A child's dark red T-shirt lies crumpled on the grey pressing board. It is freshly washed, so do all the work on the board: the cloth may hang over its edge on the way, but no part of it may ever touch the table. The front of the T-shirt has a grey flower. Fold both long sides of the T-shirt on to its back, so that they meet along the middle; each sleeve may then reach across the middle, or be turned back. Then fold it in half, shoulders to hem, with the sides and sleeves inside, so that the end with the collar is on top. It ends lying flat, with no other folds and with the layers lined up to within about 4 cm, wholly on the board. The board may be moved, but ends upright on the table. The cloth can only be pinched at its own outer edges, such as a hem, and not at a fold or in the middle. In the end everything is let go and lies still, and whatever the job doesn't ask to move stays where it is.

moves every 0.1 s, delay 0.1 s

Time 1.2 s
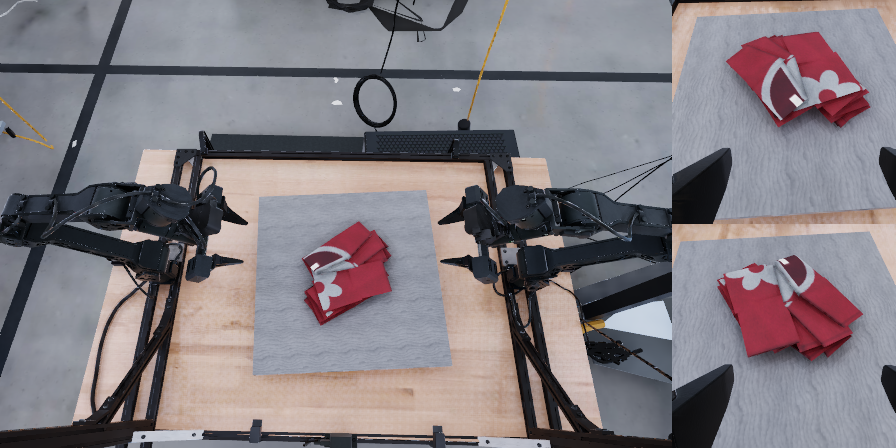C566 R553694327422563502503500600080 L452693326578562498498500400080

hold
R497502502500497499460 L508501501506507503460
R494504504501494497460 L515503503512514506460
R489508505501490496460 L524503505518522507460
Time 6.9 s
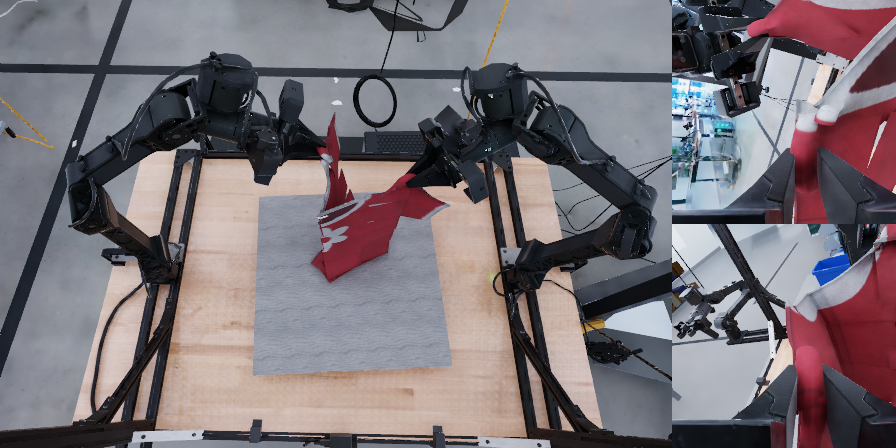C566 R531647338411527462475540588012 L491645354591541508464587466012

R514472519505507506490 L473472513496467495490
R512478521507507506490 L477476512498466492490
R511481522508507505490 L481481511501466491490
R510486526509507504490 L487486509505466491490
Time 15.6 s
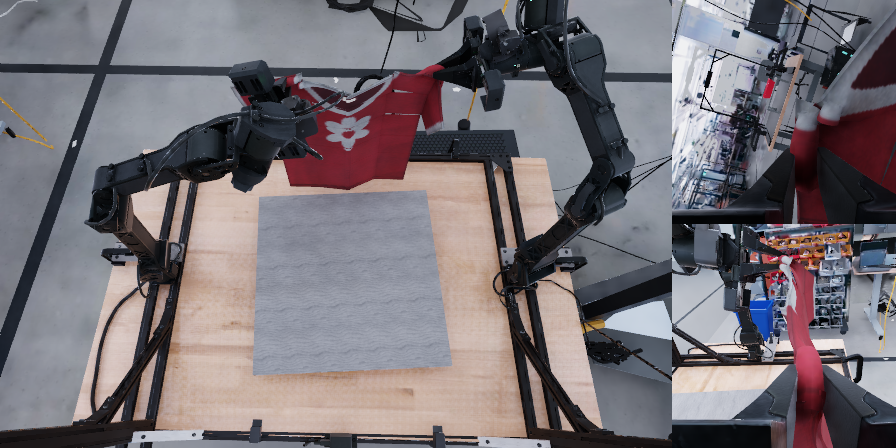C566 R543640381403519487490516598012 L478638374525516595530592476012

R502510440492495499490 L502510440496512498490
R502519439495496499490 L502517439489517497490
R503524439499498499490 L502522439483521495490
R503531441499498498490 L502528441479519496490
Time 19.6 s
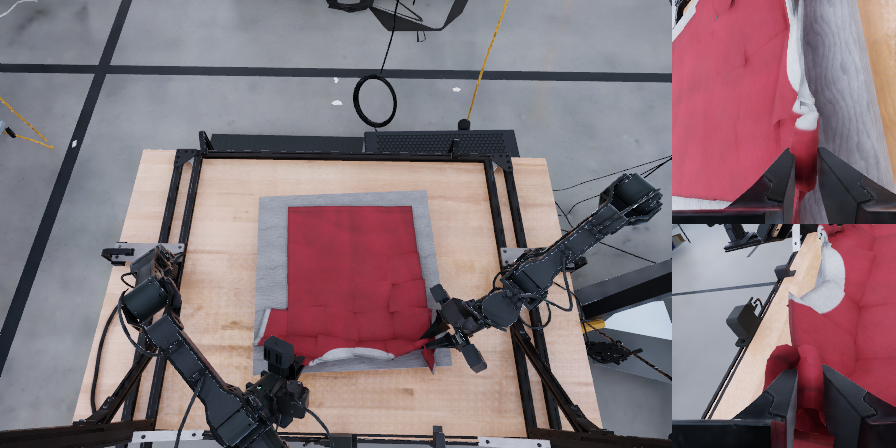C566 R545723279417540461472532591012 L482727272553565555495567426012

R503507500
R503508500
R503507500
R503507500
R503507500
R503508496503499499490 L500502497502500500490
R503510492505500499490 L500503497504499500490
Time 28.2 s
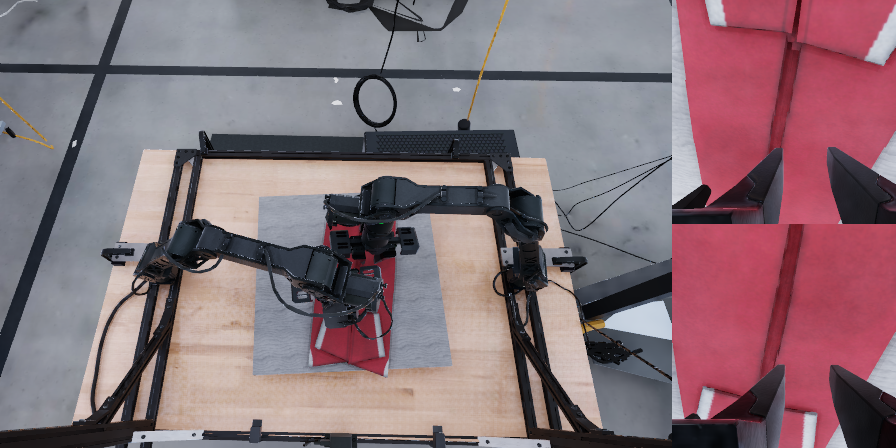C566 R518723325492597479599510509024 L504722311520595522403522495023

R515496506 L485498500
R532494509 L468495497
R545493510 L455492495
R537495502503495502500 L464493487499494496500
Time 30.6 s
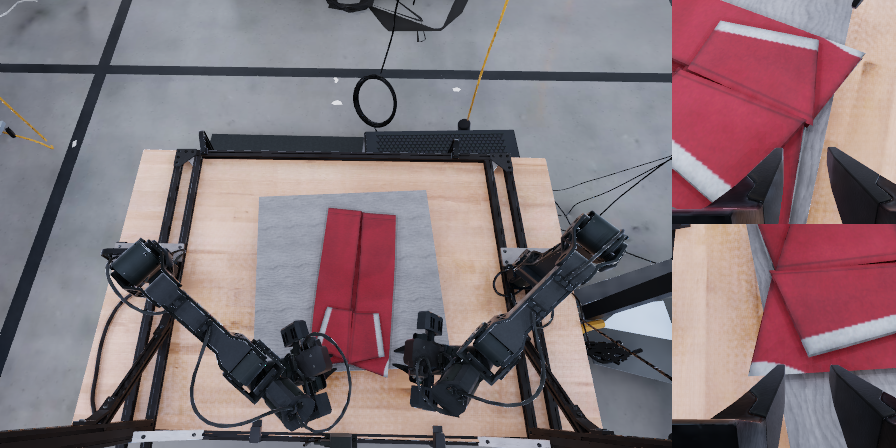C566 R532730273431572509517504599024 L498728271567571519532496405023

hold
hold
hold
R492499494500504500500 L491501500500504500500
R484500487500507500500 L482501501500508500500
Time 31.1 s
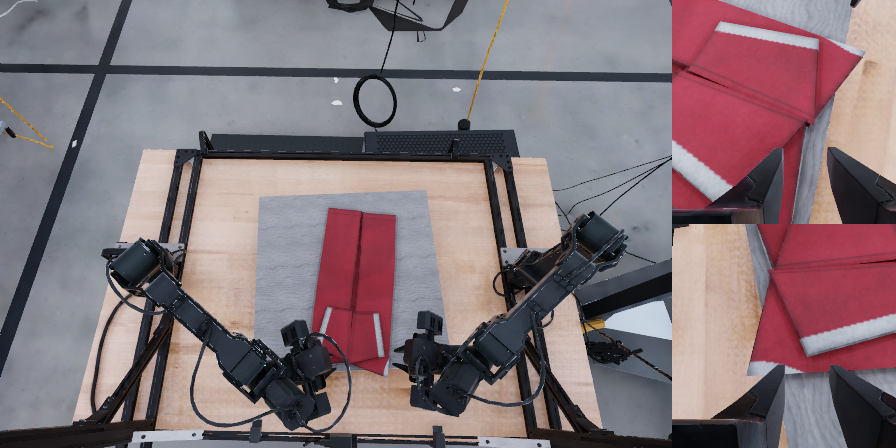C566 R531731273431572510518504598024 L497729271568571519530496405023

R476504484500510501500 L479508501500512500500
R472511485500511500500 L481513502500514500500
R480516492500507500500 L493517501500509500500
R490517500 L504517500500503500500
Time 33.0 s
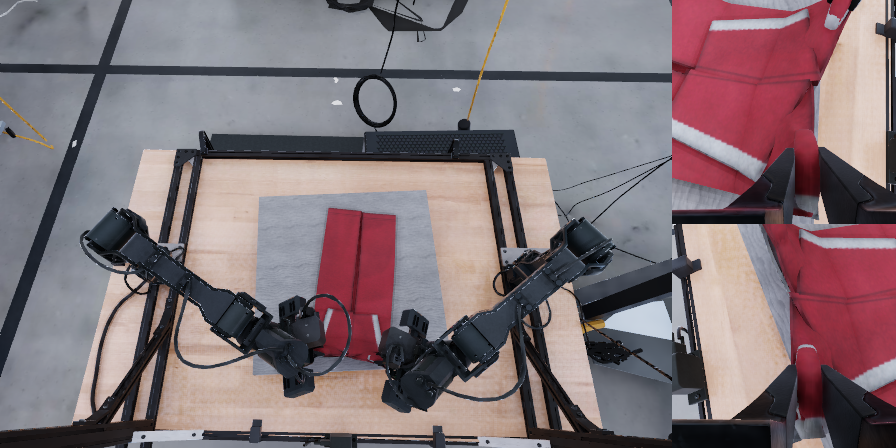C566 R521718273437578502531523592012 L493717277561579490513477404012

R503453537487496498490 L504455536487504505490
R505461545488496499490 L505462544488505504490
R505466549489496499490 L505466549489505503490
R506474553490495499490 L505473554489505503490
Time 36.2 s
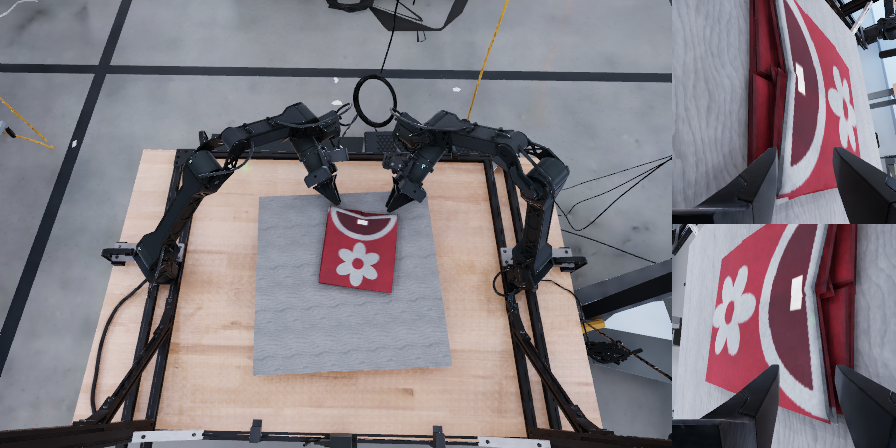C566 R533728361446559441501571570036 L500728367550545426489419443036

R521467482514495497537 L466468481516506503538
R516468473521492495517 L464469469525509505518
R513469469526494497506 L464470462531508503507
R515469470526496499500 L462470464531504500500
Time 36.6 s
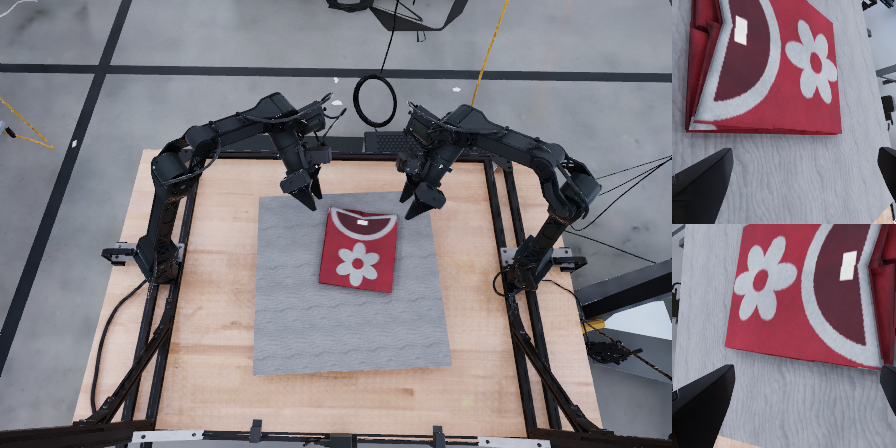C566 R542714352454576453497551586079 L484713356540568439485439422079

R515470470525500504500 L461472465530499495500
R515472469524502508500 L461473464529497491500
R515474468522504513500 L461476463526493486500
R515475468520506517500 L460476463523490482500
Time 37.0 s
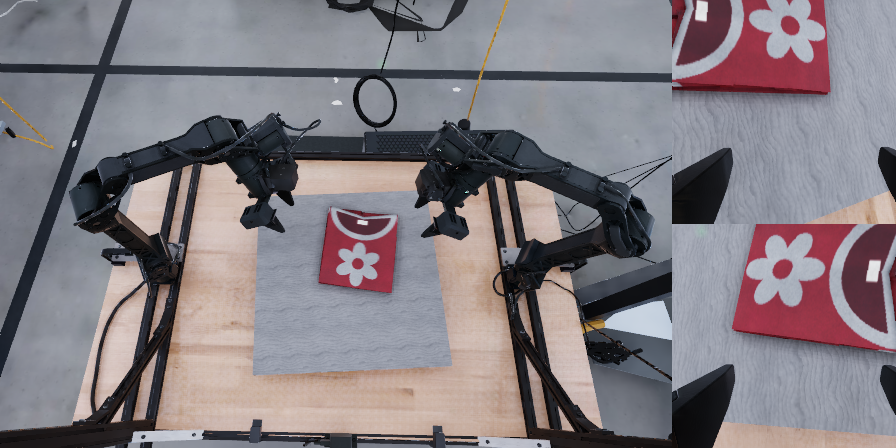C566 R548702339446582481495519598079 L469701341551581471483477404079

R514478469514507520500 L462479464516488478500
R513481471510508521500 L464482466511488477500
R510488479505506516500 L474489476506491483500
R506493486503504511500 L483493485504493489500
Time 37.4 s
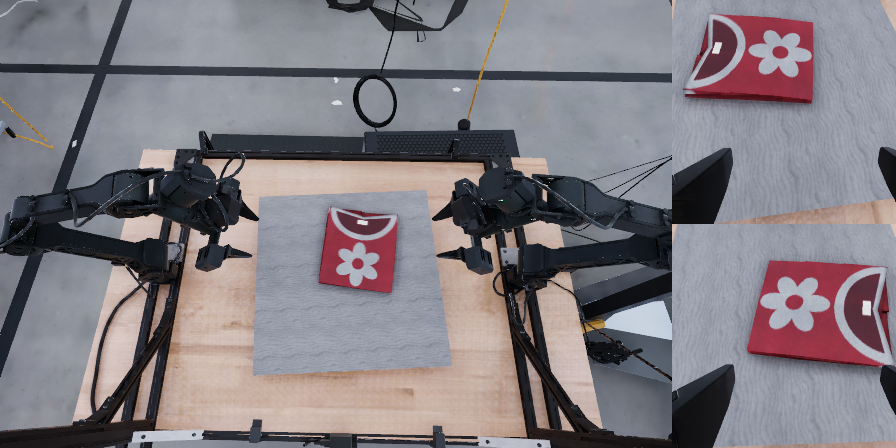C566 R552695328425567501503502600079 L454693328576565495495498400079

R503496495502501505500 L492497494502497495500
R501498498 L498499498
hold
hold
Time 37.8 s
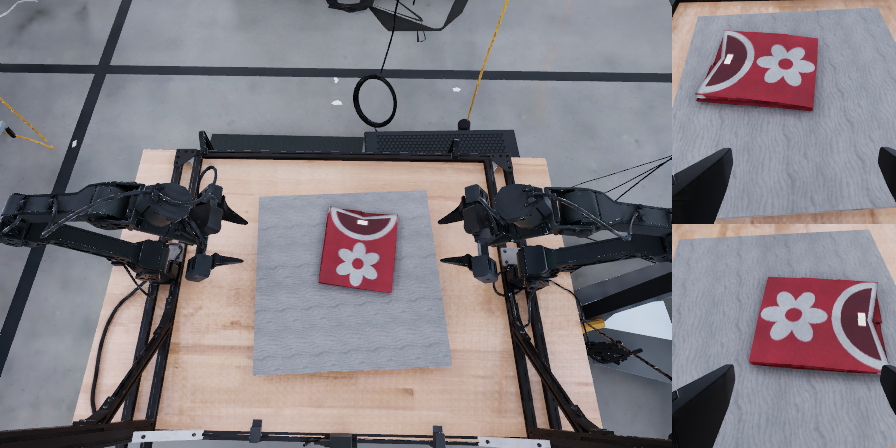C566 R553694327423564502503500600079 L453692326578562498497500400079

hold
hold
hold
hold
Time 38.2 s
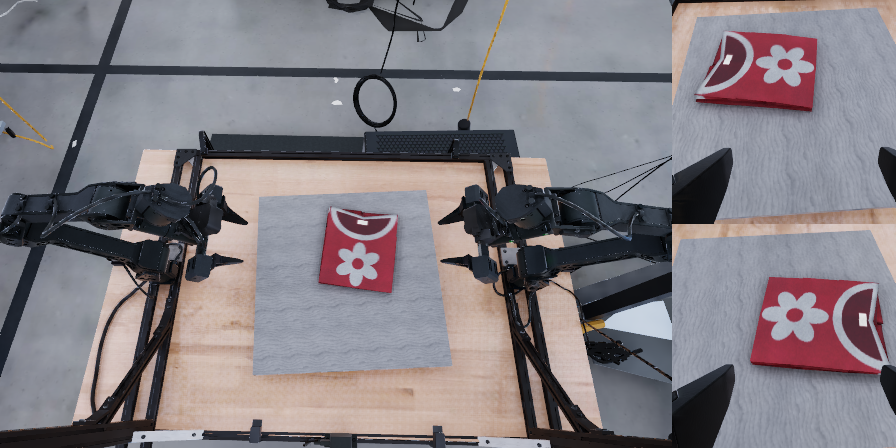C566 R553694327423564502503500600079 L453692326578562498497500400079

hold
hold
hold
hold
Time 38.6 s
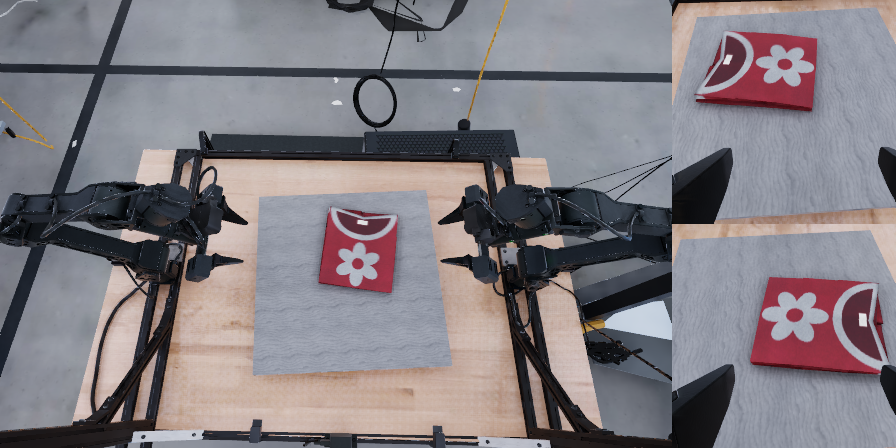C566 R553694327423564502503500600079 L453692326578562498497500400079

hold
hold
hold
hold
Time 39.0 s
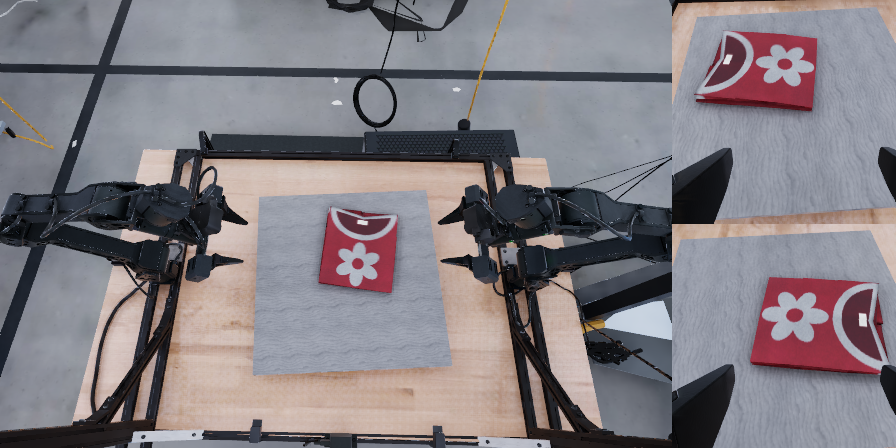C566 R553694327423564502503500600079 L453692326578562498497500400079

done
